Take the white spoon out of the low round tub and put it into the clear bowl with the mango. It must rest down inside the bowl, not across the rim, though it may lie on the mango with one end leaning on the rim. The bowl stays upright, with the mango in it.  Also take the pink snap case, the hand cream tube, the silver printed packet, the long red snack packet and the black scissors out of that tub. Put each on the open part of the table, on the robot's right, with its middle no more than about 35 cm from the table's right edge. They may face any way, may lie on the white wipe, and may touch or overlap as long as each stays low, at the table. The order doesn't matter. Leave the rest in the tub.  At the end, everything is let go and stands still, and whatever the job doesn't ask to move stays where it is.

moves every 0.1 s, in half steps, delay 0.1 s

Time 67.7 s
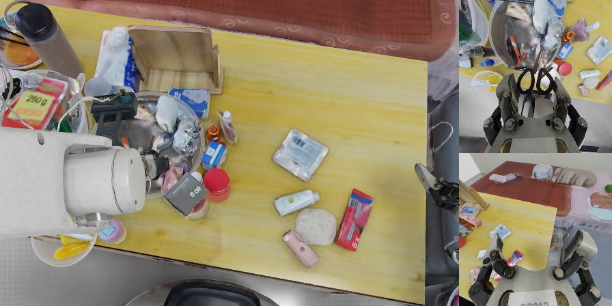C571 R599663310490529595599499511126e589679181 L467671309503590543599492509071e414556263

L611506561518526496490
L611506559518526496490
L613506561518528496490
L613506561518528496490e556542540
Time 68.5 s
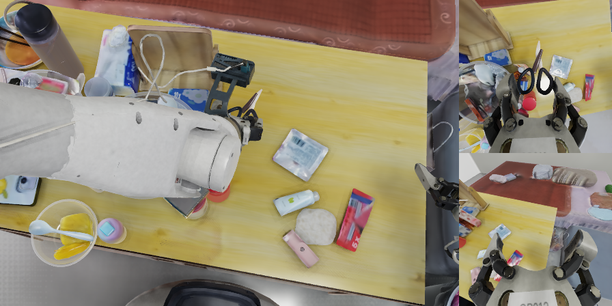C571 R599663310490529595599499511126e589679181 L511674333529576559594491467071e441570279

L594554555518526496490
L588570551518526496490e553594531
L580578550518524496490e549606527
L577586544516524496490
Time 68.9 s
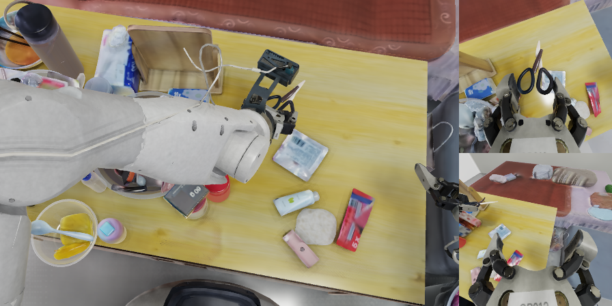C571 R599663310490529595599499511126e589679181 L532688344544566561584495445071e456588284

L577586546516524496490
L565588542516522496490
L554592535514520499490e529634491
L535586523508510499490e515620488
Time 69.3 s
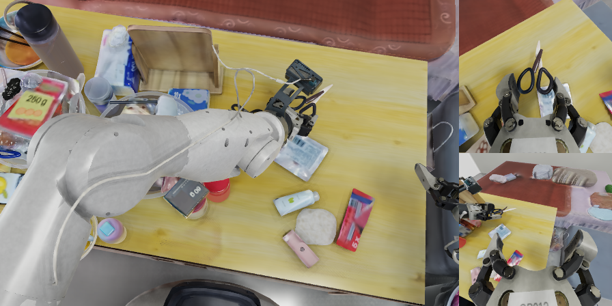C571 R599663310490529595599499511126e589679181 L545703351555559559573500432071e464607285

L519576512
L512552503
L506536501
L500516504
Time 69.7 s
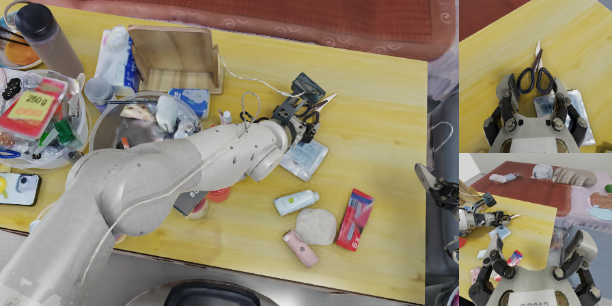C571 R599663310490529595599499511126e589679181 L549717353557557559572500430071e467624282

L500506502
hold
hold
hold
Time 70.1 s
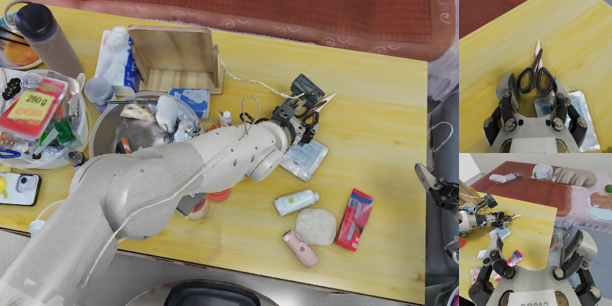C571 R599663310490529595599499511126e589679181 L549717353557557559572500431071e468626281

L500500500500500500520
L500498500500500500520
L500498500500500500517
hold
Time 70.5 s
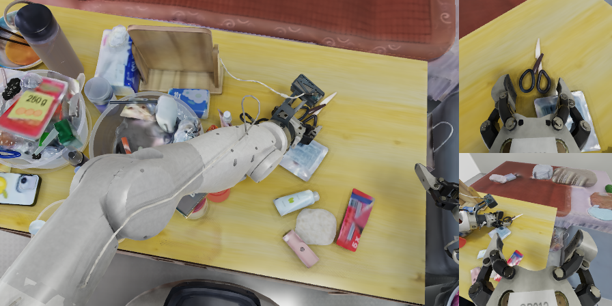C571 R599663310490529595599499511126e589679181 L549717353557557559572500431087e468626281

hold
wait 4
L493480495
L487460487
L482428478
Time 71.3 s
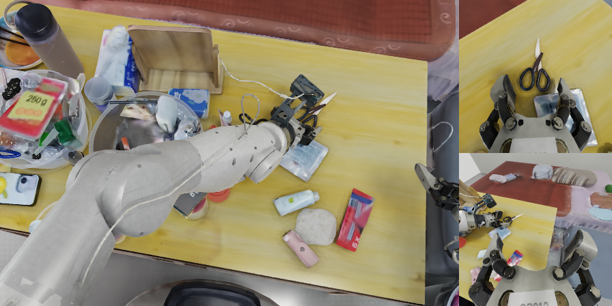C571 R599663310490529595599499511126e589679181 L548714352556557559572500431089e465620283

L479410468
L484406465e444414524
L489410467e443430516
L493428471
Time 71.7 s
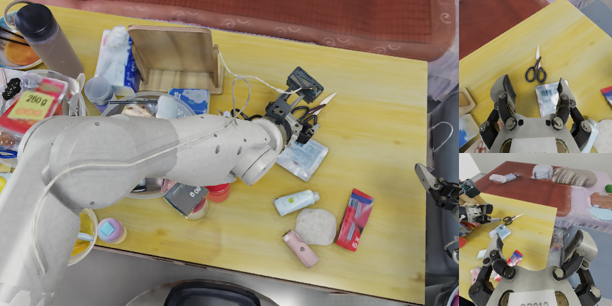C571 R599663310490529595599499511126e589679181 L544699347556557560572501431089e458606287

L496438476
L494460483
L497472490
L497488494
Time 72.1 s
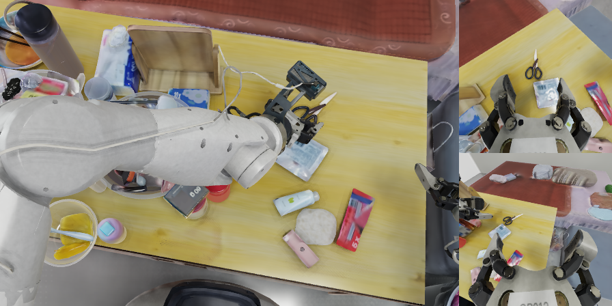C571 R599663310490529595599499511126e589679181 L543688343557557559572500431089e453597288

L498496498
hold
hold
hold
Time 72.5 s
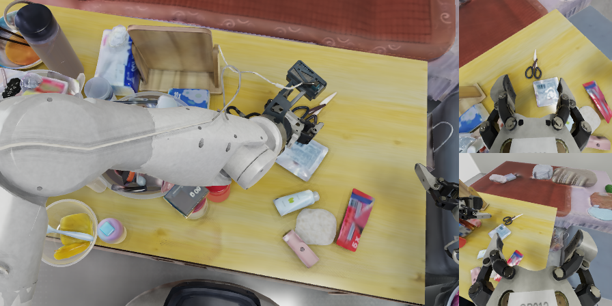C571 R599663310490529595599499511126e589679181 L542687342557557559572500430089e452596288

hold
hold
hold
hold
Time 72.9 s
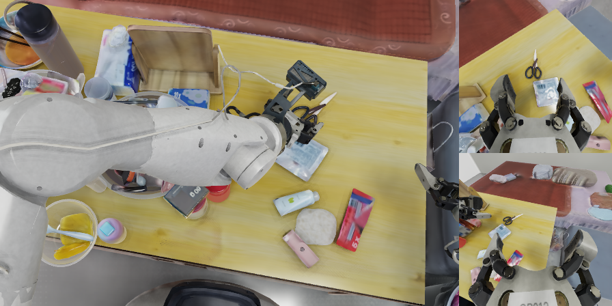C571 R599663310490529595599499511126e589679181 L542687342557557559572500431089e452596288

hold
hold
hold
hold
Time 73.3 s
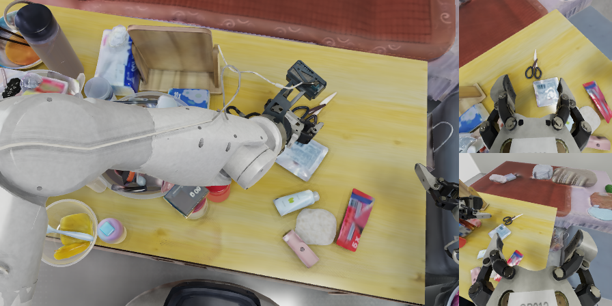C571 R599663310490529595599499511126e589679181 L542687342557557559572500431089e452596288

hold
hold
hold
hold
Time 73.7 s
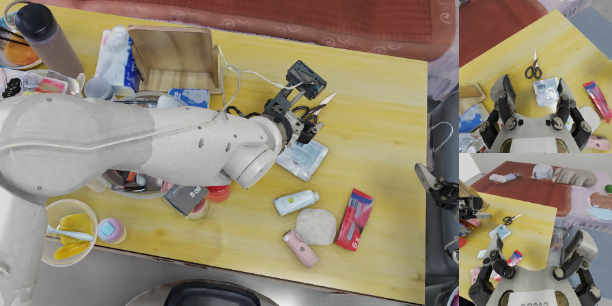C571 R599663310490529595599499511126e589679181 L542687342557557559572500431089e452596288

done
